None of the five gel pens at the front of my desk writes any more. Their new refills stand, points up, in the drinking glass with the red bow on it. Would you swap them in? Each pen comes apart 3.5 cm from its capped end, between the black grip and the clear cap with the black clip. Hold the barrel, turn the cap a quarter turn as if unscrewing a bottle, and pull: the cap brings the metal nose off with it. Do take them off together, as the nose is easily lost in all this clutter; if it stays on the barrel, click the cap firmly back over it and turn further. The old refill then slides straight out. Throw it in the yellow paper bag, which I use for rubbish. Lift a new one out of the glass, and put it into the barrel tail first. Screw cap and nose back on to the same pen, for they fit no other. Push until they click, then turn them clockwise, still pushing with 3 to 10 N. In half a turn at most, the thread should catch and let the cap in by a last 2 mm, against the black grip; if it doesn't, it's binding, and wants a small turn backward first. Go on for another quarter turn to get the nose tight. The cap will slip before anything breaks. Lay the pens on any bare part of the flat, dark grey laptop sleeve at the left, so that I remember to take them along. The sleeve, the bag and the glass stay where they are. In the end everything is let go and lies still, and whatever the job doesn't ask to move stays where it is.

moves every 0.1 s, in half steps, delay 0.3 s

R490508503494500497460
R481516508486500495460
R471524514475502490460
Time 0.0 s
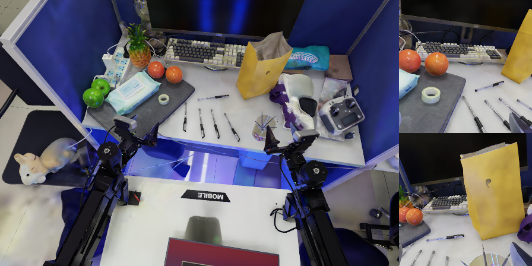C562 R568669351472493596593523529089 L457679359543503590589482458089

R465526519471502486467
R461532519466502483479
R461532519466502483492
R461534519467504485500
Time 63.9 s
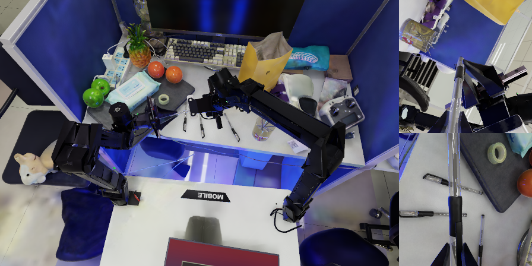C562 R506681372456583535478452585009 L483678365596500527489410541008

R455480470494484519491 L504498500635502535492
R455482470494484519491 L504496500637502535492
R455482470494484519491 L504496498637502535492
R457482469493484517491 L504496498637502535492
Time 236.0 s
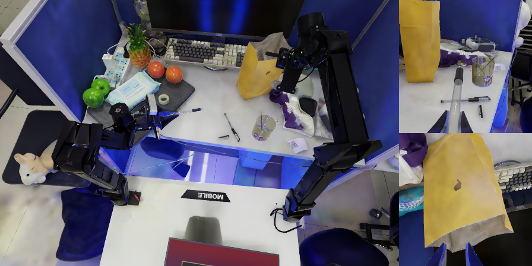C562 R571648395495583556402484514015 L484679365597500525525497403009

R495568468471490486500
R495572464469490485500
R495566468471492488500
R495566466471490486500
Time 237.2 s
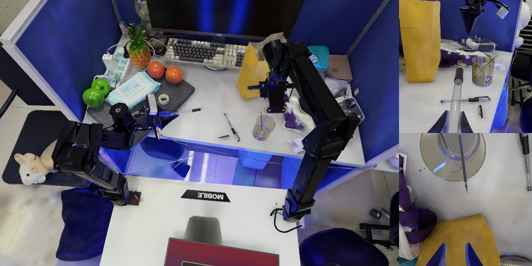C562 R566680383508599515400508498015 L484679365597500525525497403009

R502522478485496493500
R502520478485496493500
R502520478485496493500
R506520477485498493500
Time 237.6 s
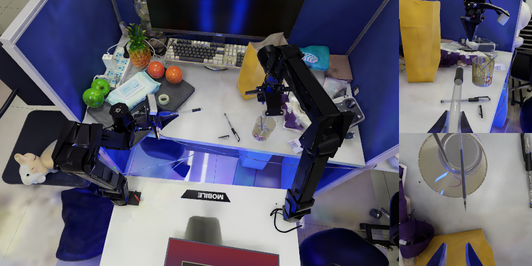C562 R566684382510599510401510495015 L484679365597500525525497403009

R506518477487498493500
R506514479490498495500
R504508482492498497500
R505504484492498497500
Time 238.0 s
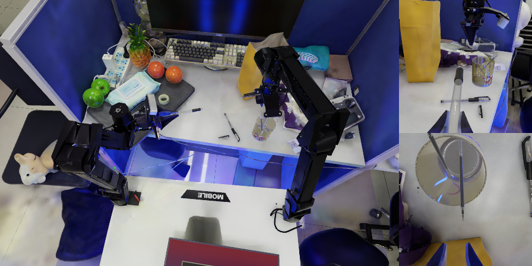C562 R565686381512599506401512493015 L484679365597500525525497403009

R505504486492500497500
R505504486494500497500
R505502484494500497500
R505502488
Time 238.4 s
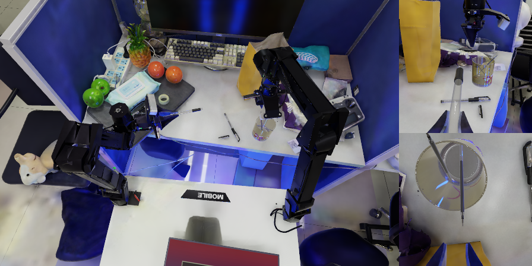C562 R565687380512599505401513492015 L484679365597500525525497403009

R503498492
R502498496
hold
hold
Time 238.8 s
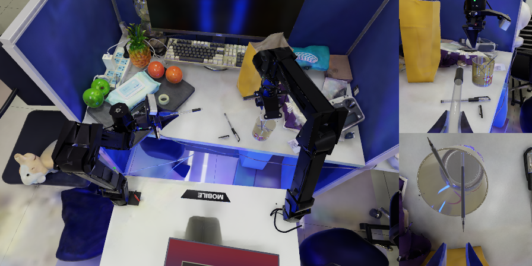C562 R566688379514599502401514492015 L484679365597500525525497403009

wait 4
R498520502
R496540504500498500500
R499554510
R501558512
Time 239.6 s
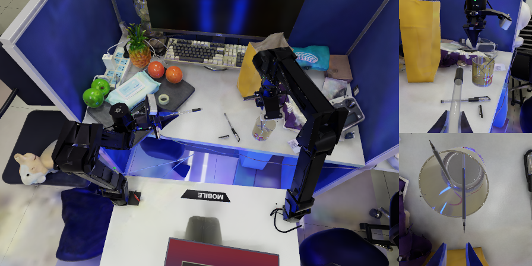C562 R566689378514599501401514492015 L484679365597500525525497403009

R503546510
R501532510
R501516508
R500510506
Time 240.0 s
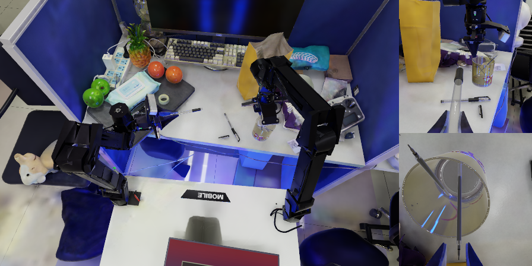C562 R566697378514599502401514491015 L484679365597500525525497403009

R502506504
R502506504
R502506504498498500484
R500506504498498500484
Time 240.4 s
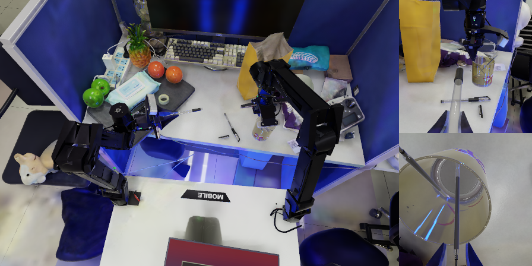C562 R566699379514599503401514491015 L484679365597500525525497403009

R500504502500500502494
hold
hold
hold
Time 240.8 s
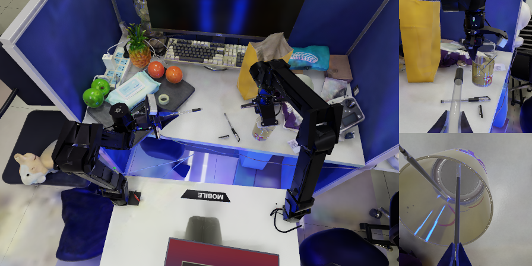C562 R566700379514599502401514490001 L484679365597500525525497403009

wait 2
R497478508
R495454516502500500499
R490426527508500501499
R489412531510500501499
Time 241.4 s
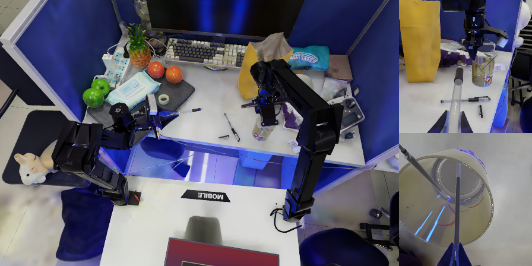C562 R566700379514599502401514491001 L484679365597500525525497403009

R493402517516500503499
R500398500520500504499
R494396472525502512499
R485396459530502520499
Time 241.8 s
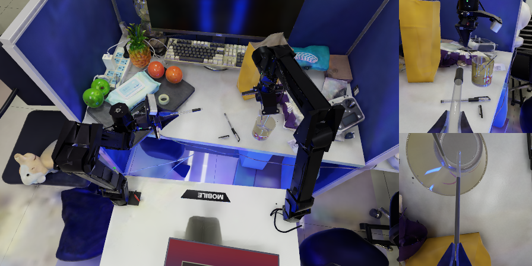C562 R564685387511599511401512492001 L484679365597500525525497403009

R464430451519504533499
R450460454509506541499
R442482455502506546499
R440480455502506546499
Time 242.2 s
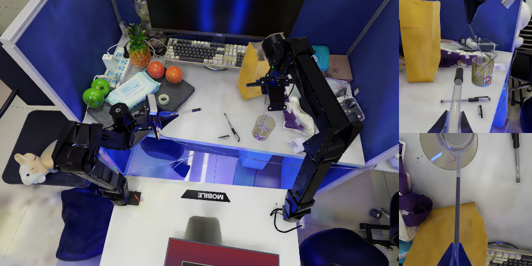C562 R562667381501596527400502494001 L484679365597500525525497403009

R449480462501504538499
R457482471501504532499
R475488484489546531499
R487490493473588536499
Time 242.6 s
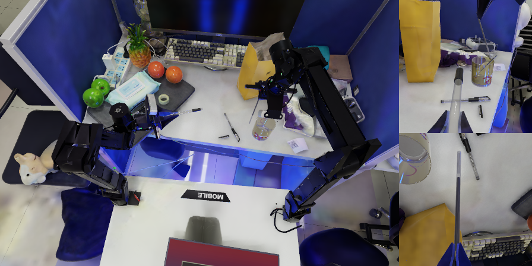C562 R553665373477593527403477498001 L484679365597500525525497403009

R494494499463614539499
R494494497461620541499
R490498501471582535499
R486504503482542528499
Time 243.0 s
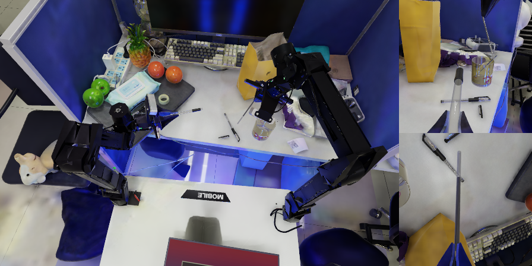C562 R550664371472592528417462540001 L484679365597500525525497403009

R479510508489522531499
R477516512489520537499
R471516514489520541499
R469512517492518543499
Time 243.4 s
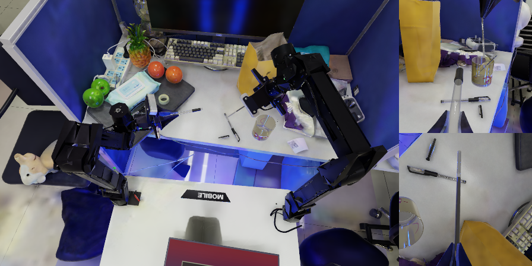C562 R548666371466590526445459573001 L484679365597500525525497403009

R463508513493518541499
R463504511493516537499
R467498509494512529499
R470492504498506520499
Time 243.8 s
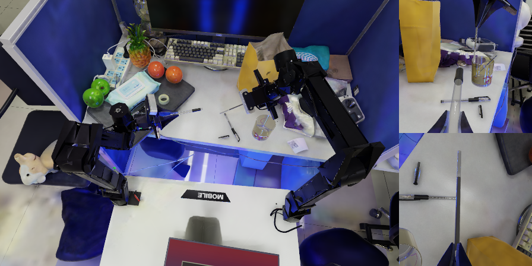C562 R545671373452584525463455581001 L484679365597500525525497403009

R474490498499504514499
R474490496499502510499
R474490496499502510499
R476490496499502510499
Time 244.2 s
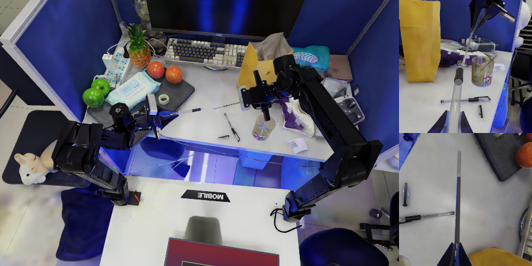C562 R540674374443578526476453585001 L484679365597500525525497403009

R475492494499502510499
R480488496501500508499
R486488497500500506499
R492488497
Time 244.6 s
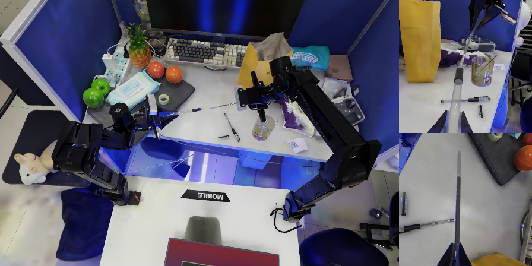C562 R537674374441577526478454586001 L484679365597500525525497403009

R492488497
R492488497
R492488497
R494490499
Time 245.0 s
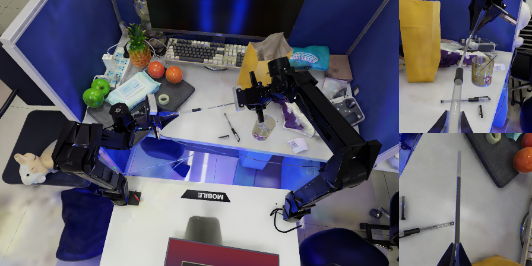C562 R536674374441576526479454586001 L484679365597500525525497403009

R496494500
R498496500
R498496500
hold
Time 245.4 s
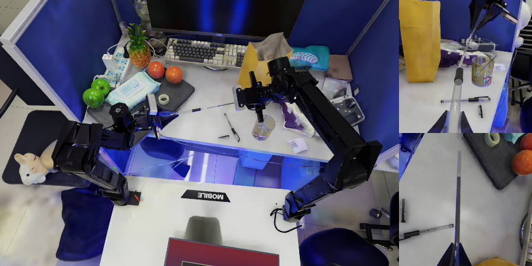C562 R536673374440575526480454586001 L484679365597500525525497403009

hold
hold
hold
R494500499
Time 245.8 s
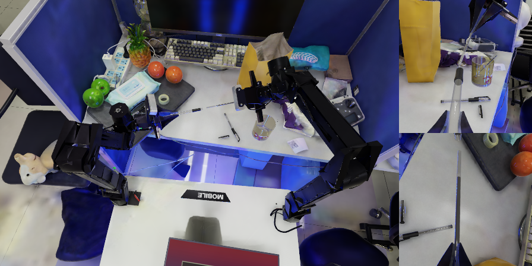C562 R535673374439575527480453586001 L484679365597500525525497403009

R490498495
R490498497
R492500499
R490504499
R492504499
R498504500
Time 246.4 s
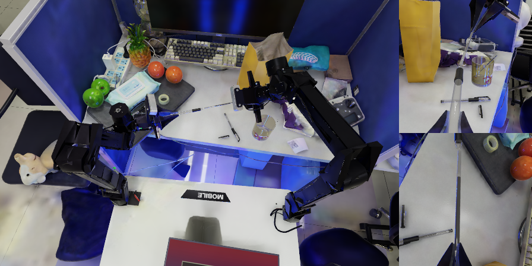C562 R533672373438574526480453586001 L484679365597500525525497403009

R504506502
R504506502
R504506502
R502504502
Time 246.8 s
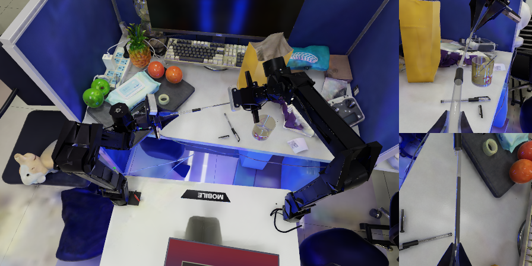C562 R531671372438574526480453586001 L484679365597500525525497403009

hold
hold
hold
R496504498
